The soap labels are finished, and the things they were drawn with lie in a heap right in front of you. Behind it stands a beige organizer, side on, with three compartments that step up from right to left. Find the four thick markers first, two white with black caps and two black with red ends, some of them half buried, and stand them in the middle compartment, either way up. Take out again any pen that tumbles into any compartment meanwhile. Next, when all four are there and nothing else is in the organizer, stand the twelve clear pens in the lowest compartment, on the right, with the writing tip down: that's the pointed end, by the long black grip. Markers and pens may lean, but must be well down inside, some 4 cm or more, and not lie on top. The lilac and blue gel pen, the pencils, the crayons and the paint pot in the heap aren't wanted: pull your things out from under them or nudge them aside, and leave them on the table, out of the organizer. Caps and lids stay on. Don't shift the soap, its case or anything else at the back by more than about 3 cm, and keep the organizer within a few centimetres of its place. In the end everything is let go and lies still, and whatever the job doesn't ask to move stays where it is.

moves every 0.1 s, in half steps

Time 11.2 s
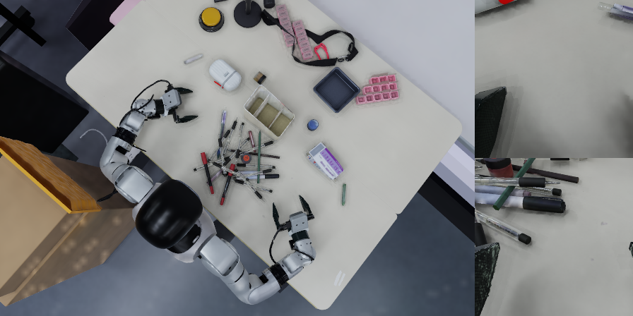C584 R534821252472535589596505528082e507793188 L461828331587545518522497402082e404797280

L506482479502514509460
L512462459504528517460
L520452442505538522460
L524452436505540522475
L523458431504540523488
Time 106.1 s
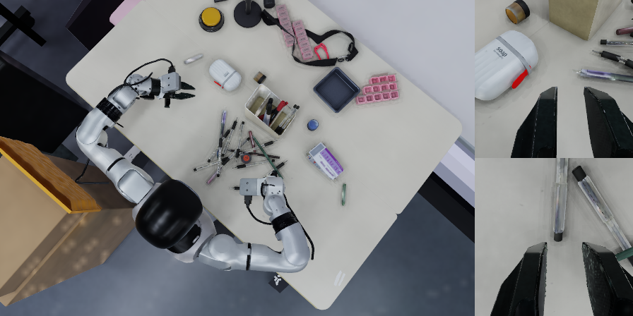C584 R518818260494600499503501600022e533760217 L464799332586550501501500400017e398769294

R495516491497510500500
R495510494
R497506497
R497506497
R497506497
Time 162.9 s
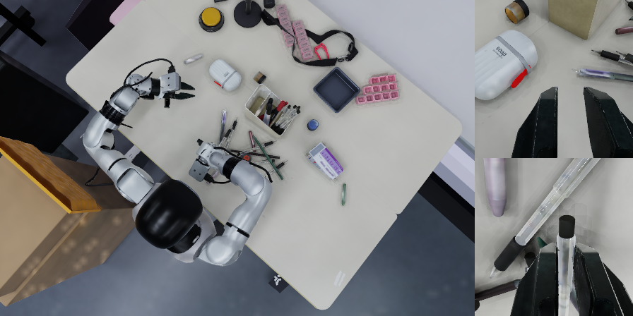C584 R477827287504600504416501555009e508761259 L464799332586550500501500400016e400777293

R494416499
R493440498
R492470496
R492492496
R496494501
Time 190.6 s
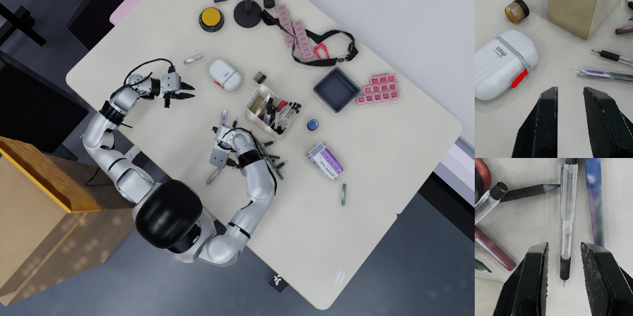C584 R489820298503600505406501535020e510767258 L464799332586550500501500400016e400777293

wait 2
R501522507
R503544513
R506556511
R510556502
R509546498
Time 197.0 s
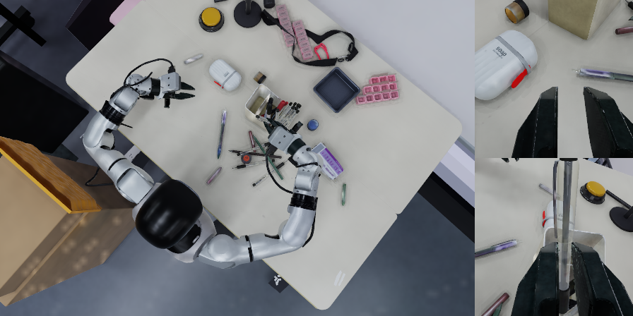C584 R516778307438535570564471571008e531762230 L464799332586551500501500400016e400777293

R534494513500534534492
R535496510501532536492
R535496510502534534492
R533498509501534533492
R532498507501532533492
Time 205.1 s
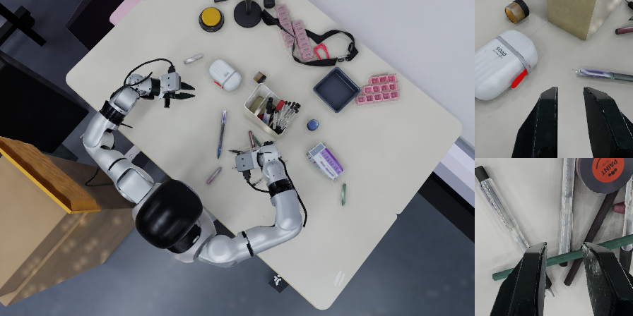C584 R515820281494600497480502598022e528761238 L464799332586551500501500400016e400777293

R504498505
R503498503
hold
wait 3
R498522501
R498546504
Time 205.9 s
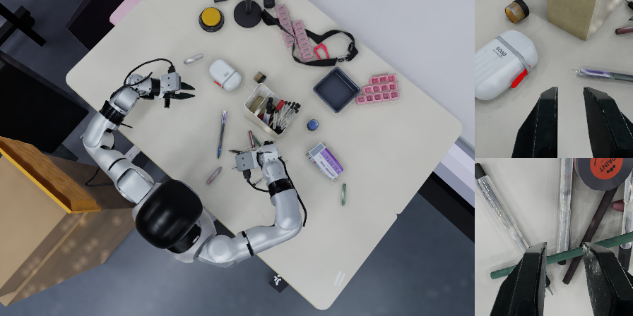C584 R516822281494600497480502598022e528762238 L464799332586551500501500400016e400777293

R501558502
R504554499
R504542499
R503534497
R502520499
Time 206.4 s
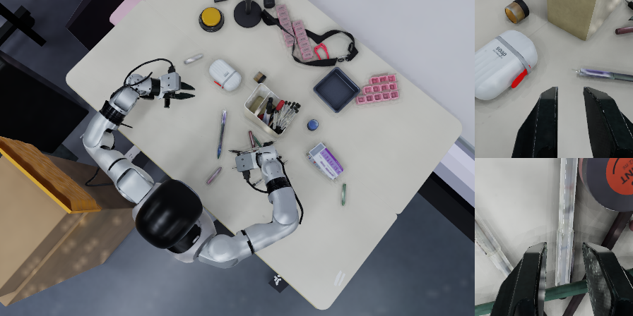C584 R516831281494600497480502598022e527767240 L464799332586551500501500400016e400777293

R500512497
R500506497
R500506497
R500504497500500500477
R500504497500500500477
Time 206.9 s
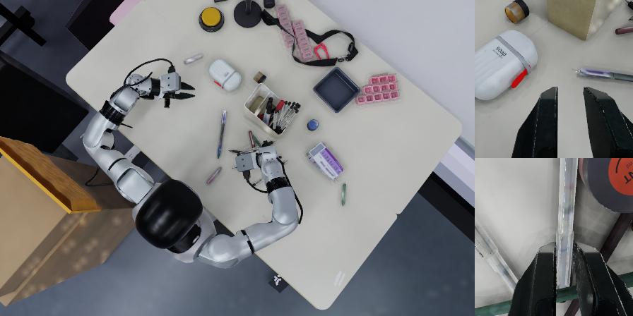C584 R516832282495600497480502598009e527767240 L464799332586551500501500400016e400777293

R500504497500500500490
R500504497500502500492
R500504497499502498492
R500502497498500501492
R497494497496500514492
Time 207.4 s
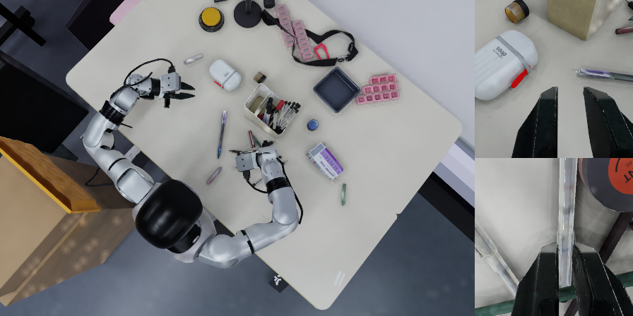C584 R516832282494600497480501598008e527768240 L464799332586551500501500400016e400777293

R495486497492500528492
R489478496491502539492
R483472498492502543492
R466470500497500537492
R457468502500500526492
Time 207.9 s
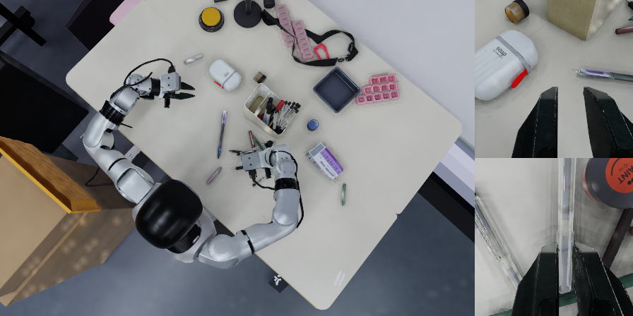C584 R514829280473596492480503598008e527769240 L464799332586551500501500400016e400777293

R464474501500500516492
R467454501499500508492
R467430504
R471440503
R478468502
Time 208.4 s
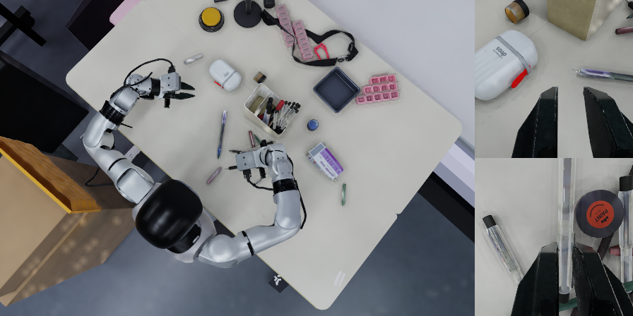C584 R508821279469595491480503598008e528764238 L464799332586551500501500400016e400777293

R488486505
R494488505
R495488507
R494488508
R495490507
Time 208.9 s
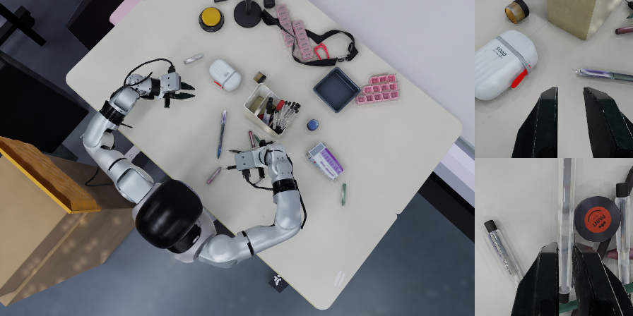C584 R508820279467594491480503598008e528764238 L464799332586551500501500400016e400777293

R495494504
hold
hold
hold
R503470503511494488492
R504440507521488475492
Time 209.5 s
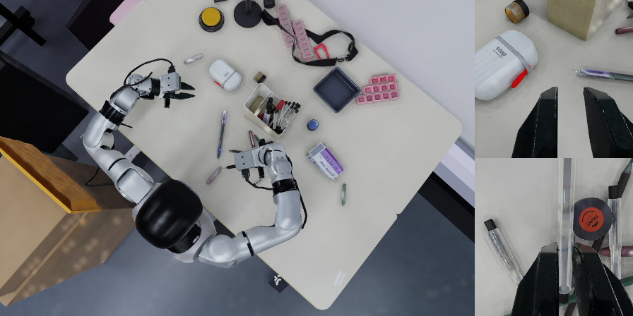C584 R508816280470595494479500598008e528762238 L464799332586551500501500400016e400777293

R509424514527484467492
R513430518527482464492
R519436523527484464492
R523438528527484464492
R528442531527484464492
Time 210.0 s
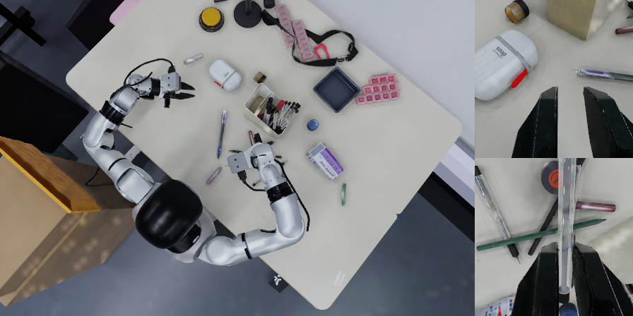C584 R510799285495599513464486592008e528751235 L464799332586551500501500400016e400777293

R532444536527484464492
R536450537527484464492
R536452540529484463492e492470496
R537456542529484463492e493472495
R540464539529486463492
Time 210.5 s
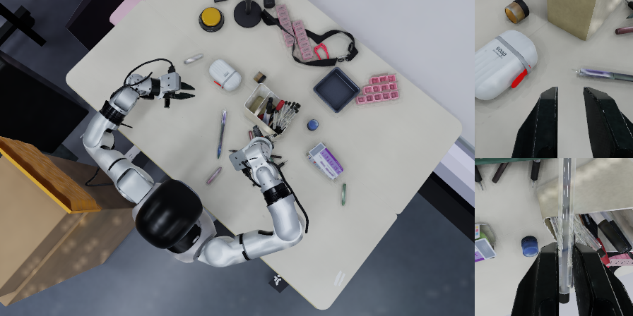C584 R516788294517593534447479583008e527744235 L464799332586551500501500400016e400777293

R542472538527486464492
R542470541529484463492
R539474541528484461492
R539476538528484461492
R538480536529484460492
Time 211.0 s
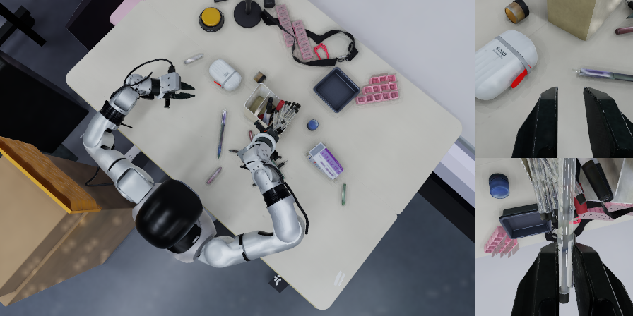C584 R523782302533577555432479570008e527743234 L464799332586551500501500400016e400777293

R537482535531484462492
R534486532531486462492
R531488529531486462492
R527490527531484462492
R526492525531484462492
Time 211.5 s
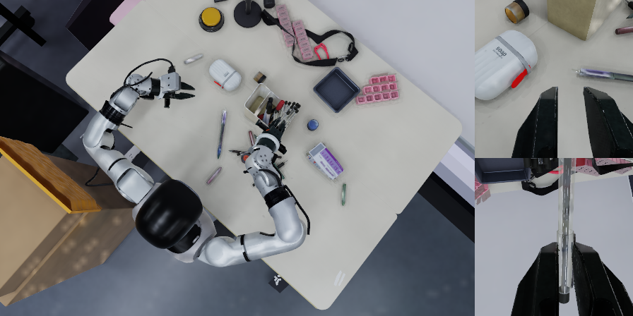C584 R528780308542554573420484557008e528747233 L464799332586551500501500400016e400777293

R521494522531484462492
R518494519532482460492
R514502517529484463492
R511510514526484465492
R509522508518490478492e507544499
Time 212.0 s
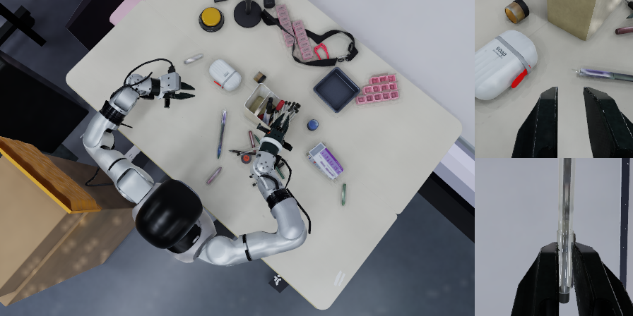C584 R531783312543529586411494546008e530754233 L464799332586551500501500400016e400777293

R506530501510494487492e504542499
R499534498505498493492
R497532500506498495492
R500542497505498496492
R503546495503500495492
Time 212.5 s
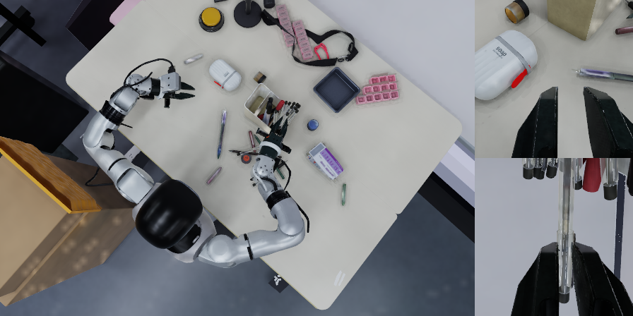C584 R531793311542527587411495544008e530762233 L464799332586551500501500400016e400777293

R502540496503500495492
R500522497503498495492
R502518496
R500520497
R502522496
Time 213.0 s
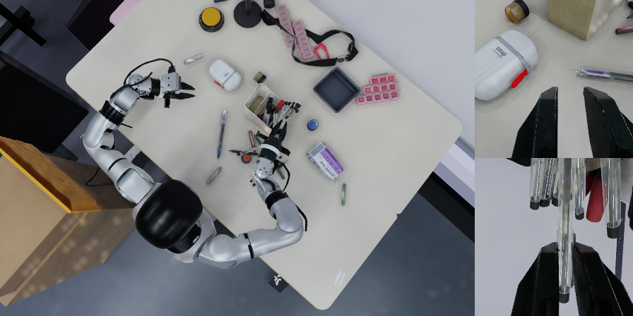C584 R531798310542525587411495545008e530766234 L464799332586551500501500400016e400777293

R500520497
R499520496
R497520497
R497518497
R497514497
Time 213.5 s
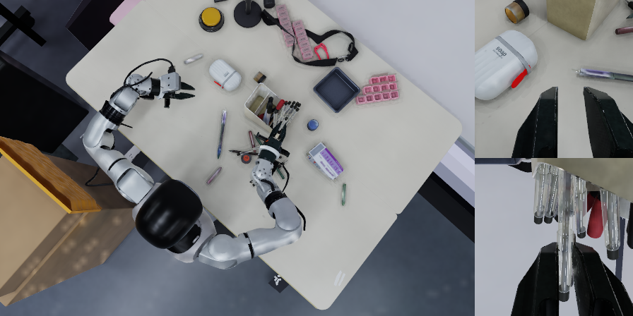C584 R531802310543525587411495545008e529769234 L464799332586551500501500400016e400777293

R497508497
R497504500
R497504500
R497504500
R497504497
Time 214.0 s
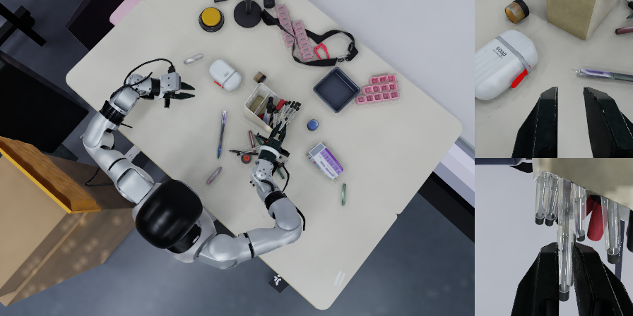C584 R531803310542525587411496545008e529770234 L464799332586551500501500400016e400777293

hold
hold
hold
hold
hold
R500500500500500500514
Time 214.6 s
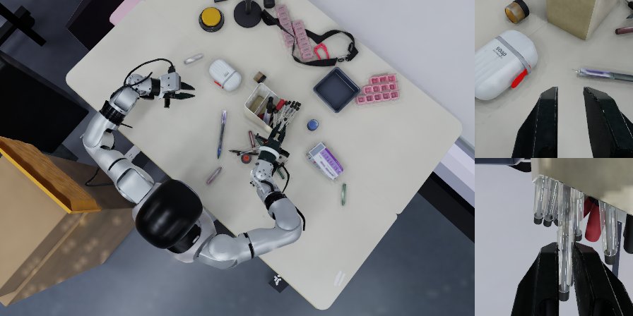C584 R531803309542524588410497544009e529770234 L464799332586551500501500400016e400777293

R500498500500500500508
hold
hold
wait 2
R489484478
R479472455
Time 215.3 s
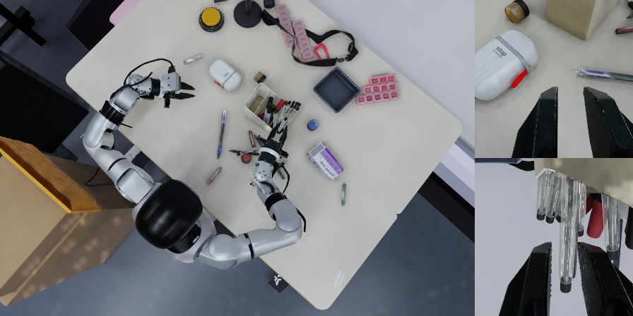C584 R531801307542524587410497544016e530769232 L464799332586551500501500400016e400777293

R467468444495500504507
R464476447489500509507
R470494452478504518500
R476510455469510526500
R480524454463514531500
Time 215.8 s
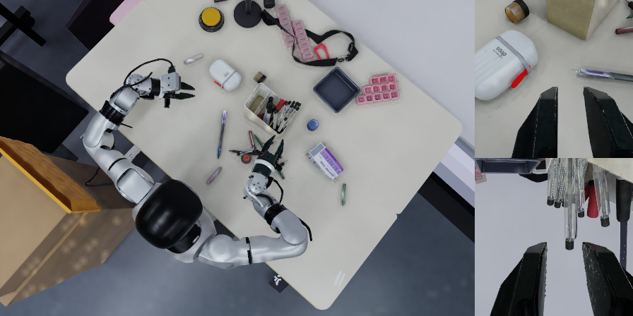C584 R527797296544538582413494549022e532761226 L464799332586551500501500400016e400777293

R480524454462514532500
R482530450462514532500
R481532448462512532500
R481536448462512532500
R481536448462512532500
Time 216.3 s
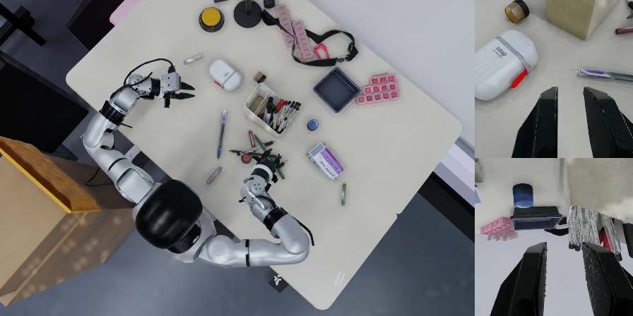C584 R524802286540566563421491560022e532755223 L464799332586551500501500400016e400777293

R481538448460514530500
R481538448462514529500
R480540451463514531500e502504493
R483540452463514531500
R486538457462514532500
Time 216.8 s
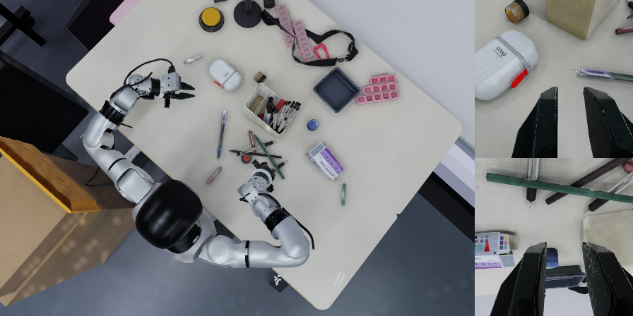C584 R521809277530586541428492569022e532754221 L464799332586551500501500400016e400777293

R488534463465514529500
R490526475474510522500
R491524479477508519500
R490522482478508518500
R492522484478510518500
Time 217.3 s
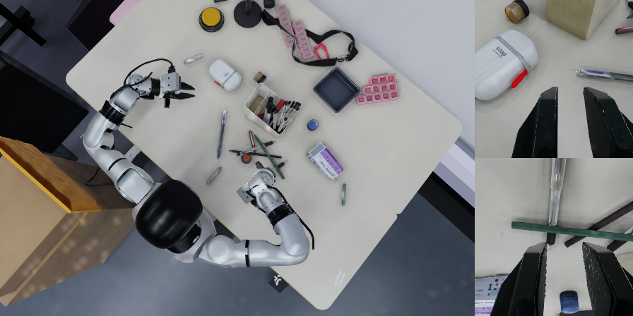C584 R519815271518596520435496576022e532754223 L464799332586551500501500400016e400777293

R491518486483508514500
R493516488483506514500
R493518488482506515500
R494520489478508518500
R494522489478510518500
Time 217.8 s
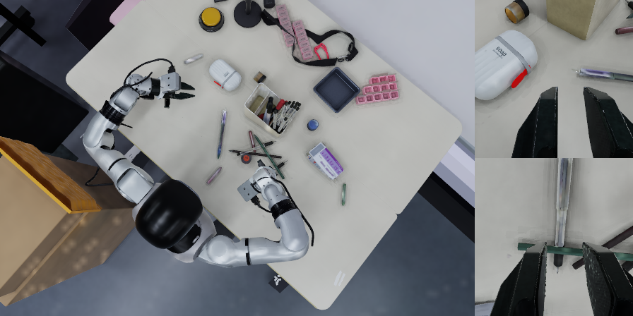C584 R519818270511599510439499579022e532755225 L464799332586551500501500400016e400777293

R494516489485506513500
R495510491491504508500
R494504492495502504500
R495504494495502504500
R493504495497502505500
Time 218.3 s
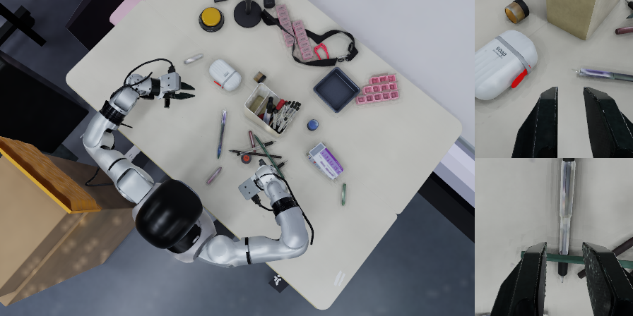C584 R519819269507600504441501581022e532756227 L464799332586551500501500400016e400777293

R493504495497502505500
R495504497
R497502497
hold
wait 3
R500522500
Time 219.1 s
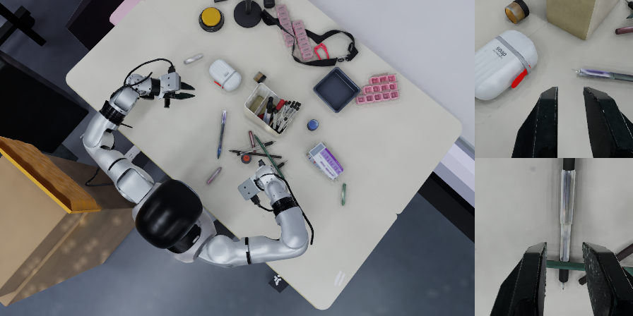C584 R518820268505600502442501581022e532757227 L464799332586551500501500400016e400777293

R498544501
R501552504
R506546508
R508536506
R507530505
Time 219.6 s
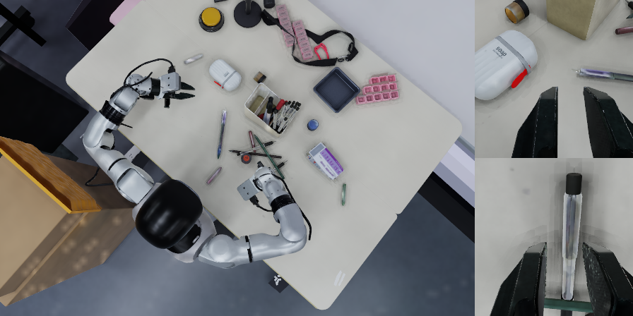C584 R517830268504600501442502581022e531761229 L464799332586551500501500400016e400777293

R504516505
R504506505
R503500503
hold
R503500503500498497477
